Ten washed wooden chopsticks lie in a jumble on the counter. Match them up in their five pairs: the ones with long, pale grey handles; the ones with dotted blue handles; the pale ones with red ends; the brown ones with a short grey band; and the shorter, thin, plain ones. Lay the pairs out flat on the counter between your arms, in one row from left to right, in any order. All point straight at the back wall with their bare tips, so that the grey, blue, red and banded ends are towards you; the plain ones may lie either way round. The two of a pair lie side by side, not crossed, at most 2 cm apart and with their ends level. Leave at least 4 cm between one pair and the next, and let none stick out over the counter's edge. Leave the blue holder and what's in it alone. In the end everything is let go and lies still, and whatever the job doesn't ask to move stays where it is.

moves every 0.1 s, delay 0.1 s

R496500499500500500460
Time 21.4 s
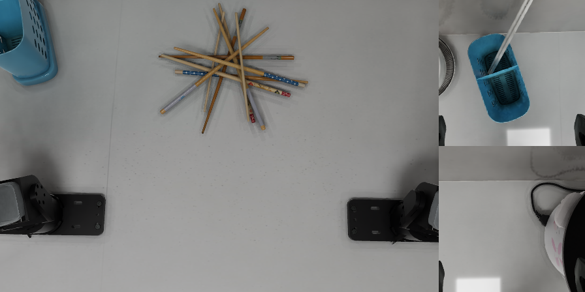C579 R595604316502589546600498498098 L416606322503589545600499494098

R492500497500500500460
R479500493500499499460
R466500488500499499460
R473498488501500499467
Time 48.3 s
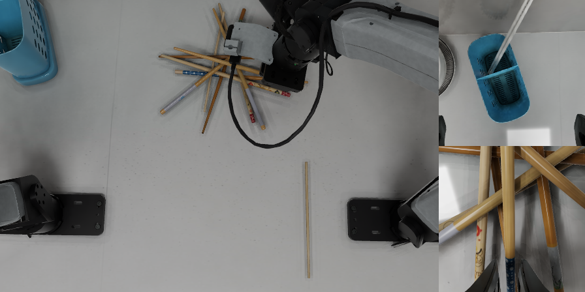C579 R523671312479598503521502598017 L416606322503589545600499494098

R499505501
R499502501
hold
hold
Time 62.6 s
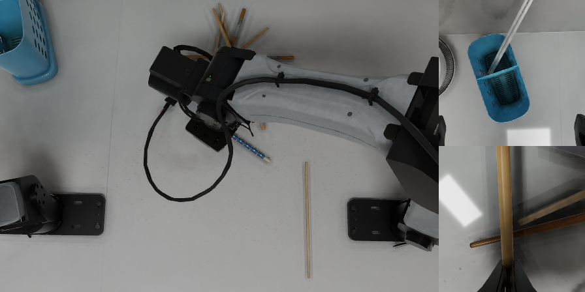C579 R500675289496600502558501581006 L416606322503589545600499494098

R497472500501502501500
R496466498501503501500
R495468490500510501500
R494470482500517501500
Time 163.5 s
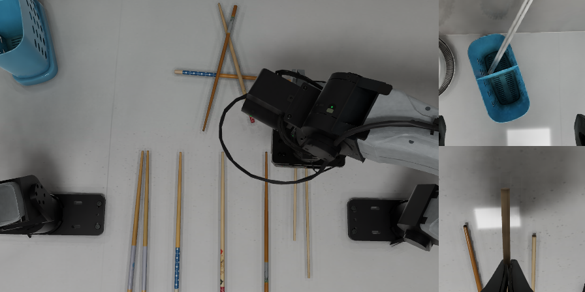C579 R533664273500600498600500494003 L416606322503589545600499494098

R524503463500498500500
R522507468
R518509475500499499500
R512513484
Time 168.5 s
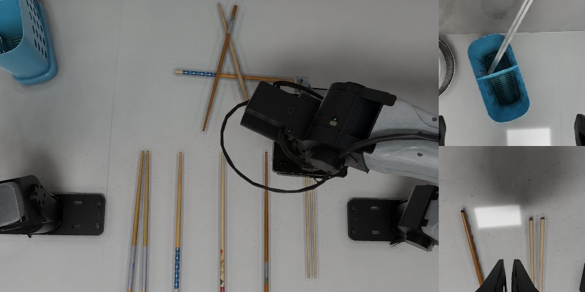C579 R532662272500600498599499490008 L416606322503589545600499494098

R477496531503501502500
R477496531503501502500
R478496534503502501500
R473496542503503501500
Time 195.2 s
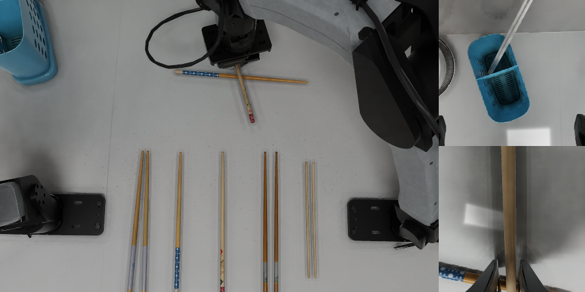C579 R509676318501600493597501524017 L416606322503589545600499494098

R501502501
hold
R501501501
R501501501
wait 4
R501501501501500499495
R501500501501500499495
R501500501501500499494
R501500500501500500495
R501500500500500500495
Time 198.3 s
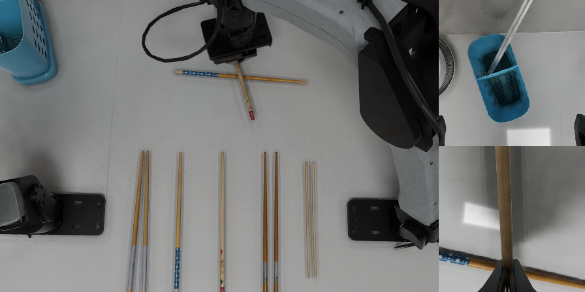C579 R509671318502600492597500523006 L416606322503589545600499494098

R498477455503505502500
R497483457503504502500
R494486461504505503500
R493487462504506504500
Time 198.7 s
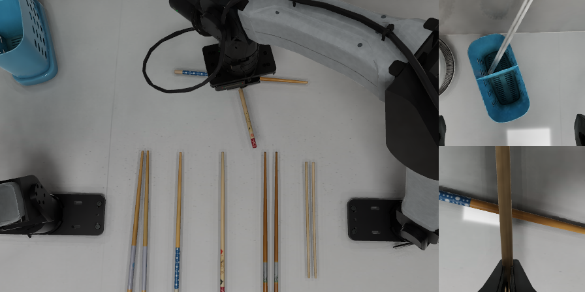C579 R510668304504600492598498520006 L416606322503589545600499494098

R494488461504506504500
R493486459504506504500
R493486459504506505500
R494488461504507504500
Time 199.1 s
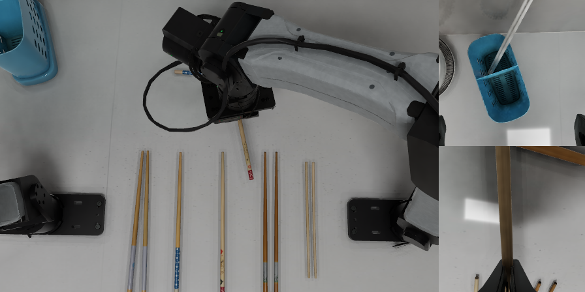C579 R509667291504600493599497517006 L416606322503589545600499494098

R495489459504507504500
R494489459503507504500
R495489460503507504500
R495489459503507504500
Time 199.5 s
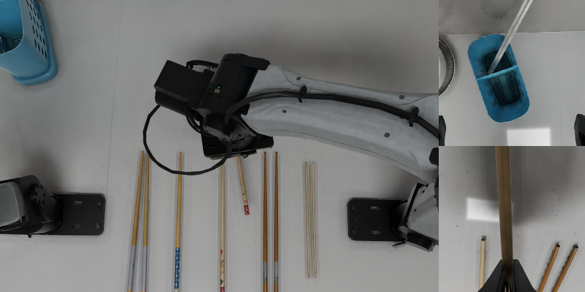C579 R508667277504600494599497513006 L416606322503589545600499494098

R496490458503508504500
R497490459503507504500
R497491459503508504500
R497491459503508504500
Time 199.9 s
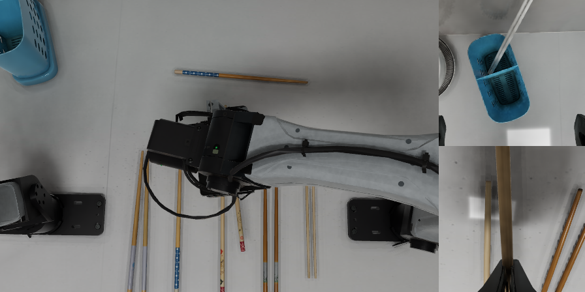C579 R507667263503600495599497510006 L416606322503589545600499494098

R498491462503508504500
R498496465503508503500
R498500470503509503500
R498500479502508503500
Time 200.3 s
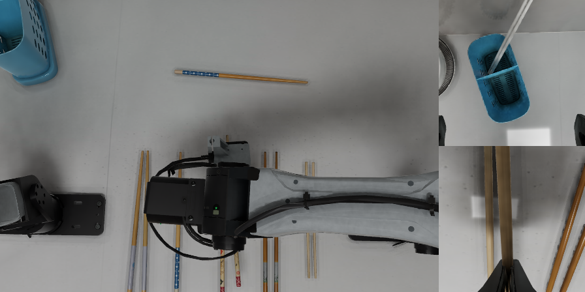C579 R506667250503600497600497505006 L416606322503589545600499494098

R499506487502506503500
R499509494502505503500
R499512496502503502500
R498507497502502502500
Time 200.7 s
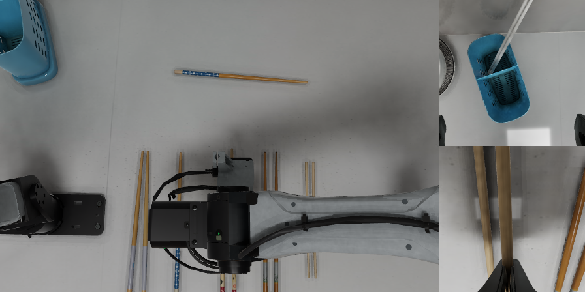C579 R506670246502600497600498499006 L416606322503589545600499494098

R497507498
R498507499
R499508499
R500508499
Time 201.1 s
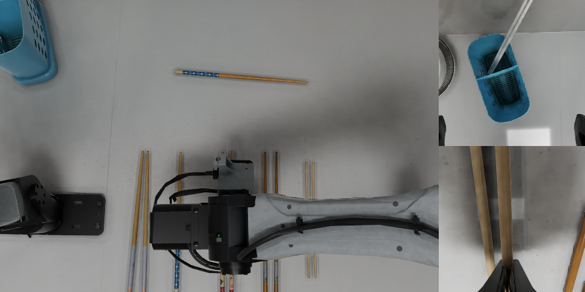C579 R506673245501600498600499498006 L416606322503589545600499494098

R500507499
R500506499
R500505499
R500503499
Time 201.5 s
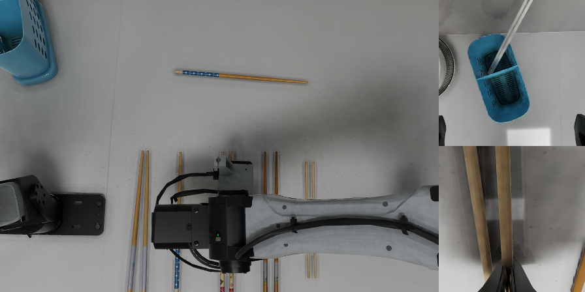C579 R506675245501600498600499498006 L416606322503589545600499494098

hold
hold
hold
hold
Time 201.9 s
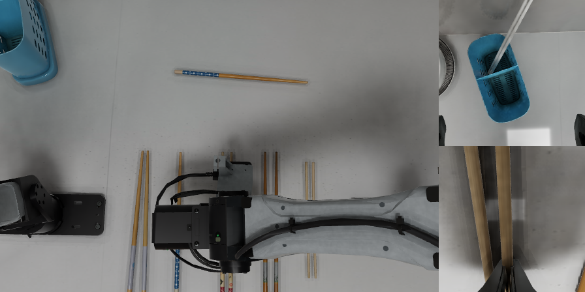C579 R506676245500600498600500498006 L416606322503589545600499494098

hold
hold
hold
hold
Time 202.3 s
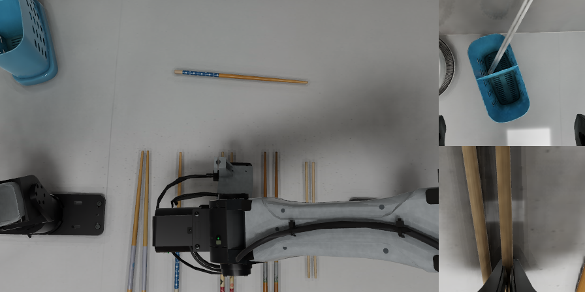C579 R506676245501600499600499498006 L416606322503589545600499494098

R500499500500499501514
R500498500500499501505
R499498500
R499498500499500501495
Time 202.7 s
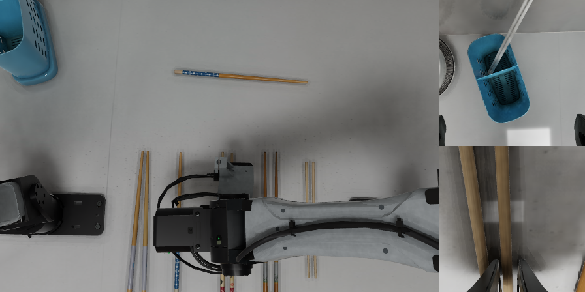C579 R506677245501600499600499498013 L416606322503589545600499494098

R499498499
R499498499
R499497499
R498495499
R496493499499499502500
R496485499
R496477499
R496467500
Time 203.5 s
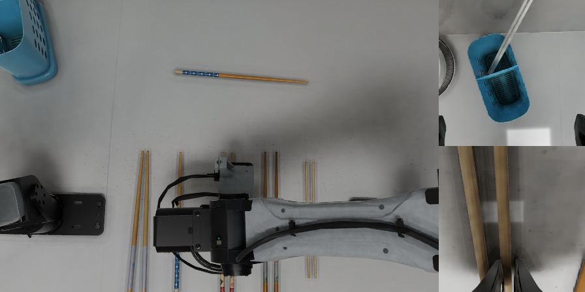C579 R506676245501600499600499498011 L416606322503589545600499494098

R495460501499498503500
R497463508499490502500
R500468515500483501500
R502478526500477500500
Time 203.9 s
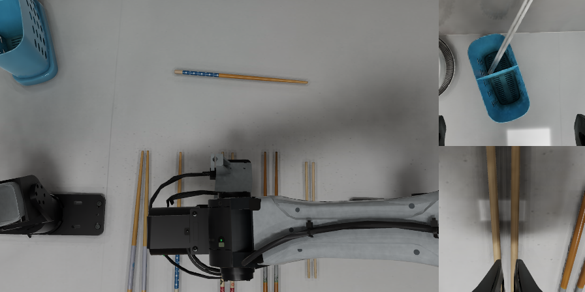C579 R505667246499600499600501502011 L416606322503589545600499494098

R502484537500473500500
R500488543500470500500
R498489544500468501500
R496490544500466502500
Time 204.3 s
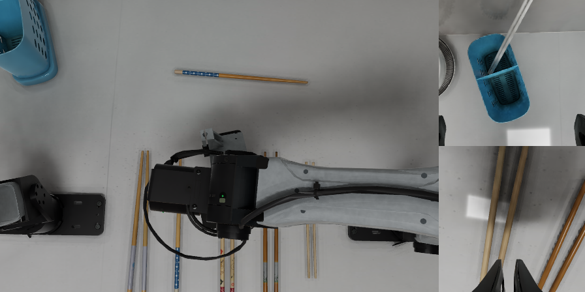C579 R507665257501600499597499523011 L416606322503589545600499494098

R496493545500466502500
R497495546500465501500
R496497546500465500500
R496497546500465500500
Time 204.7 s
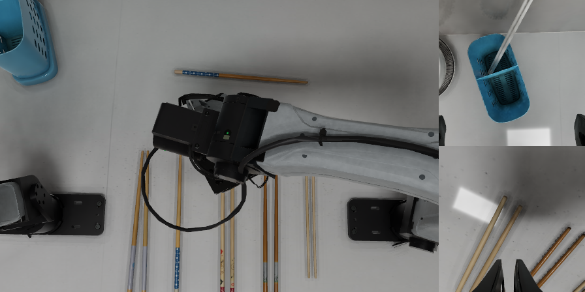C579 R507663271500600499587500549011 L416606322503589545600499494098

R496497545500465501500
R497496546499465501500
R497496546499466501500
R496497546499466501500
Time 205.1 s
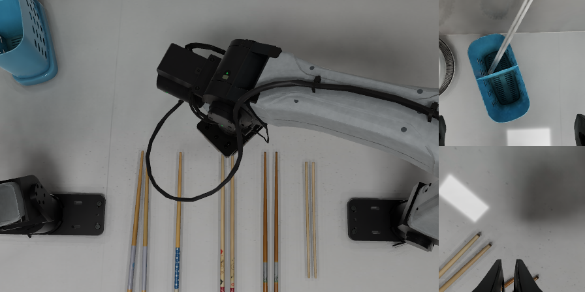C579 R507663286501600499570500572011 L416606322503589545600499494098

R497497545499466501500
R498498544499466501500
R498497540499468501500
R498498530499474501500
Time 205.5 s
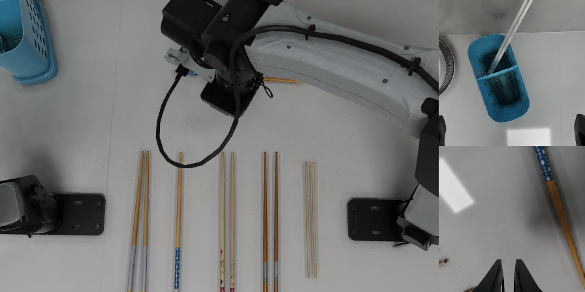C579 R507663301501600499547500588011 L416606322503589545600499494098

R498498525499476501500
R498498521499477501500
R498498520499479501500
R498498516499484501500
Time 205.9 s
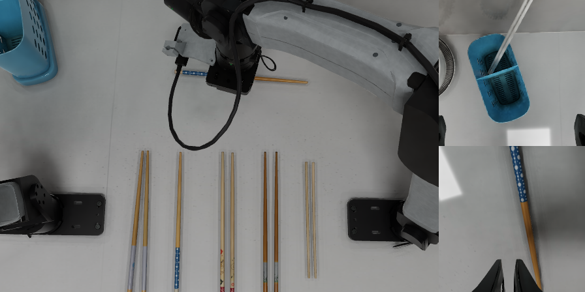C579 R507663308501600500527500596011 L416606322503589545600499494098

R498501513498486501500
R498503510498487501500
R498503508498490502500
R498505506498493502500
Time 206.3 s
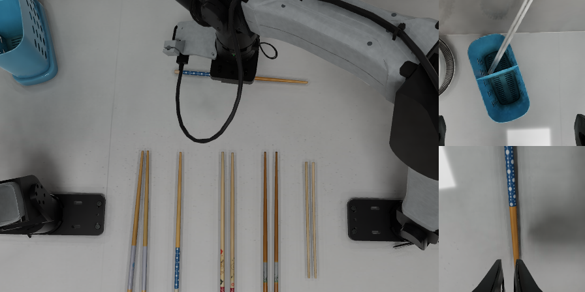C579 R508664311502600500514500599011 L416606322503589545600499494098

R497506505499496502500
R496507505499498502500
R497509504
R498509503
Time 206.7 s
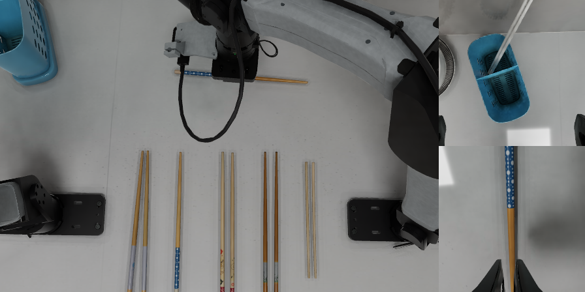C579 R507665312502600500510499599011 L416606322503589545600499494098

R499508502
R499507502
R499506502
R499506502
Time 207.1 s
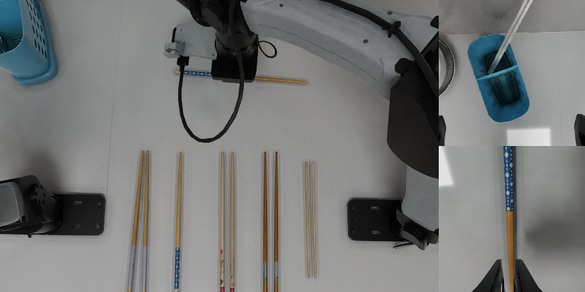C579 R507666312502600501510499599011 L416606322503589545600499494098

R499505502
R499505502
R499505502
R499505502
R499505502
R499505502
R499504502
R499505502
R499504502
R499502502
R499502502
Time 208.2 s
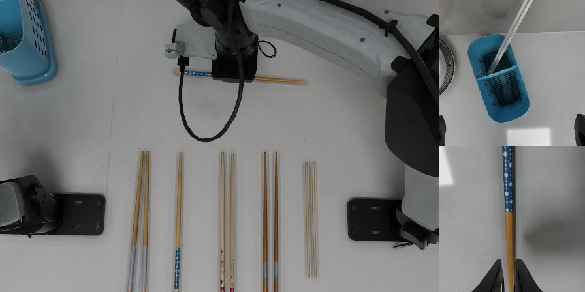C579 R507666313502600500510500600011 L416606322503589545600499494098

R499502502
R499504502499500502506
R499507502499500502506
R500513502
R500517501
R499516502
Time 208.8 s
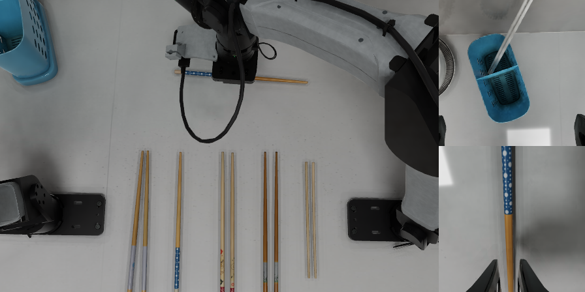C579 R508668313502600500510499600016 L416606322503589545600499494098

R497515502
R497513503
R497513503
R498513502
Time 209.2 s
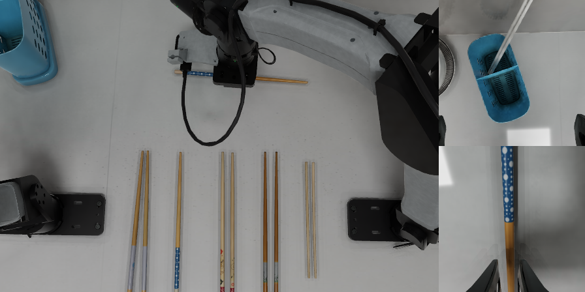C579 R508672313502600500510499600016 L416606322503589545600499494098

R498512502
R499511501
R498510502
R499508501
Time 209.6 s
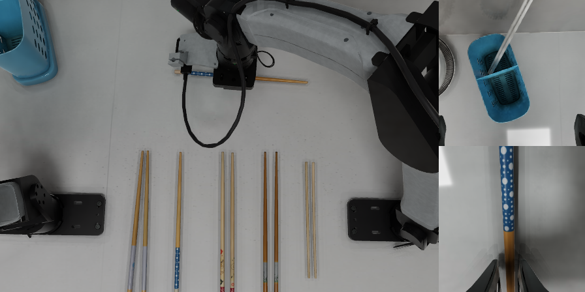C579 R508675313502600500510499600016 L416606322503589545600499494098

R499505501
R499504501
R499503501
R500503501
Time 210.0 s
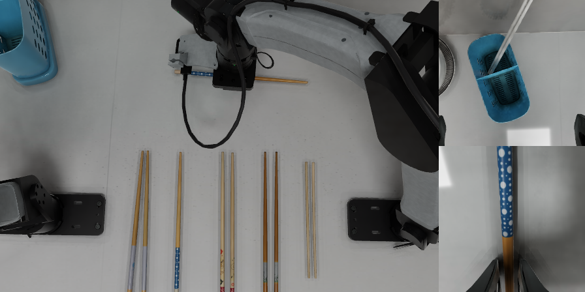C579 R508676313501600501510499600016 L416606322503589545600499494098

R500503501
R500503501
R500503500
R500503500
R499503500
R499502499
R499502499
R499502499
R499502499
R499502499
R499502499
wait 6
R499500499499500500495
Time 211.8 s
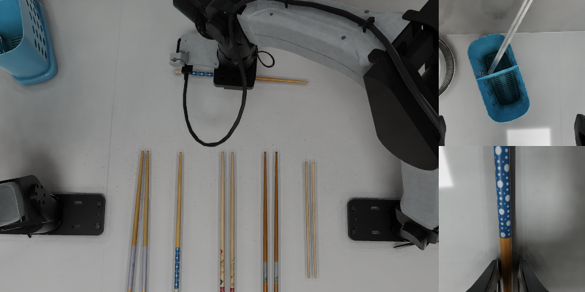C579 R508677313501600500510500600016 L416606322503589545600499494098

R499500499499500500495
R499500500499500500494
R499500501500500500495
R499500501500500500495
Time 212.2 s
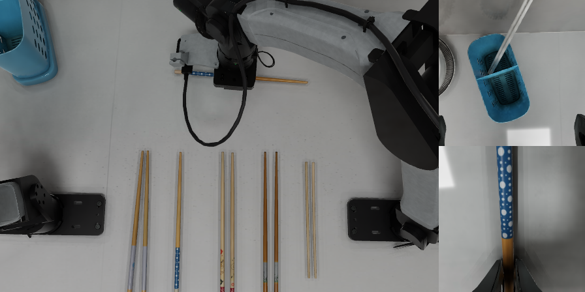C579 R508677313500600499510501600009 L416606322503589545600499494098

R499500500500500499495
R499500500500500499495
R499500500500500499495
R499500500500500499495
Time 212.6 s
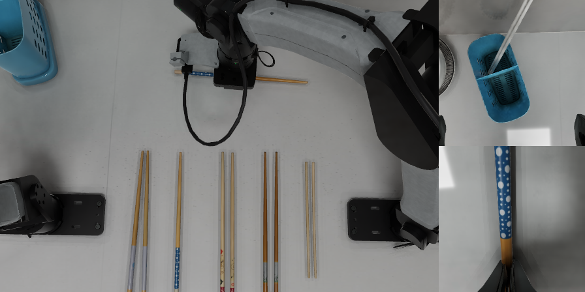C579 R508677313500600499510501599006 L416606322503589545600499494098

R499500500500500499507
hold
hold
hold
hold
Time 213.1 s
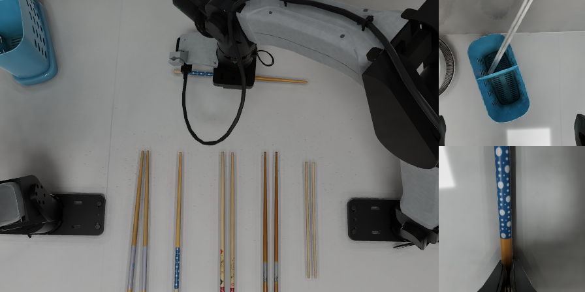C579 R507677313500600499510501599006 L416606322503589545600499494098

hold
R500498502501500500500
R500496502
R500488502
R499480502
R499472501501499501500
R498466501502497501500
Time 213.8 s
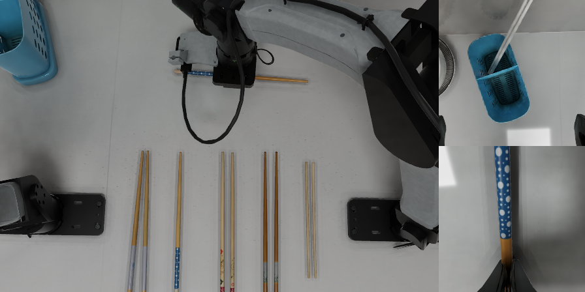C579 R507675313501600498510502599006 L416606322503589545600499494098

R497468493502490502500
R496470486502482502500
R492474474503476502500
R488476465503471503500
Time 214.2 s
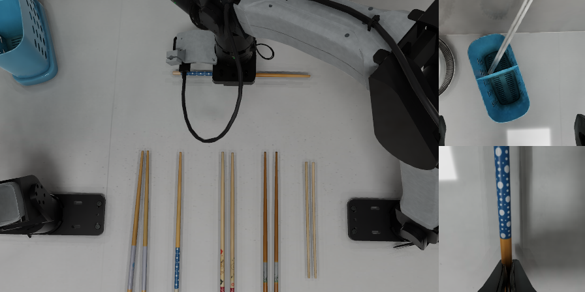C579 R507671311503600496502503600006 L416606322503589545600499494098

R488480458503470503500
R489484456502470503500
R489486457502470503500
R488486459503470504500
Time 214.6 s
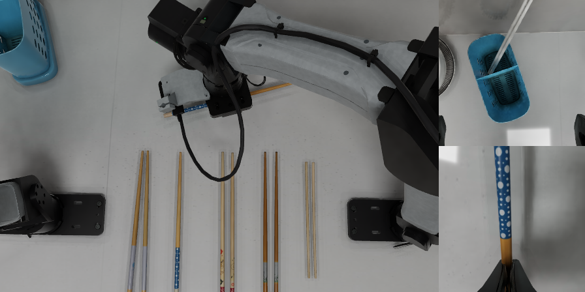C579 R503669298505600497473505596006 L416606322503589545600499494098

R487485459503470505500
R486485459503470506500
R486485460503471506500
R486486460502471506500
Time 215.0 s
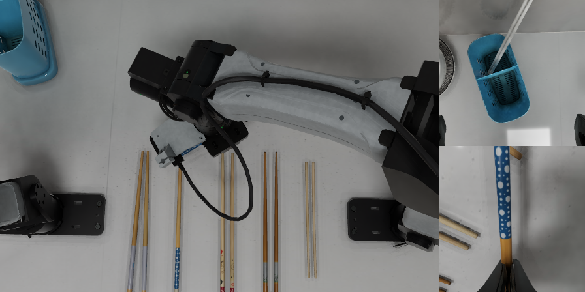C579 R499669283505600497446505584006 L416606322503589545600499494098

R486487459502471505500
R486487459502471505500
R487487458501470505500
R487487459501471505500
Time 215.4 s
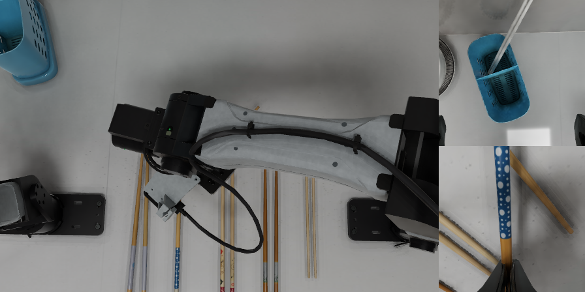C579 R494669269506600498424505564006 L416606322503589545600499494098

R486487459501471505500
R485487459501471505500
R484487459500470505500
R485489461500471504500
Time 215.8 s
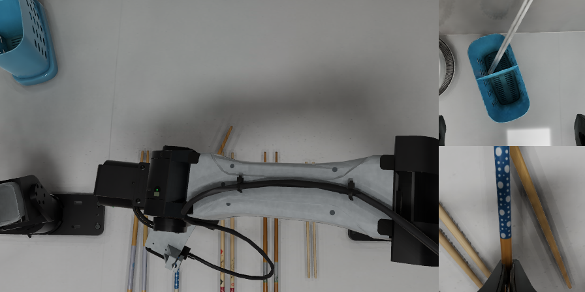C579 R490668255504600499408504539006 L416606322503589545600499494098

R490493474500479503500
R493498479500480502500
R494501482500479502500
R494500486500483502500
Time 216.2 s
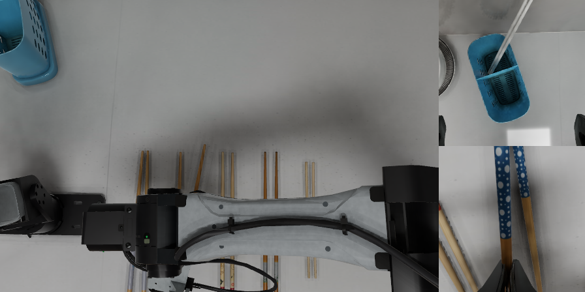C579 R487668246503600500402503518006 L416606322503589545600499494098

R493504489500486503500
R493506494500491504500
R493508497500493504500
R496509497500495503500
